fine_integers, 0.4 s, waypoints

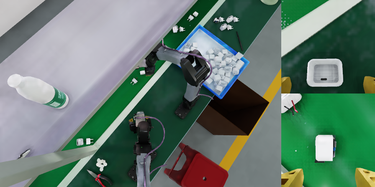R 354 -239 38, 17 20 -97, 77 -64 0, 53. L 180 43 40, 55 -46 -69, -64 -77 0, 75. Camera 108 115 1001, 17 -20 -96, -77 -63 0
35442,-23946,3821,-27280,-12737,-3635,5313,17982,4250,3960,25069,-9140,10708,7475

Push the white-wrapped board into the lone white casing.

35088,-23477,1013,-27301,-12506,-3465,5194,18774,3765,1723,25392,-9228,10359,7398
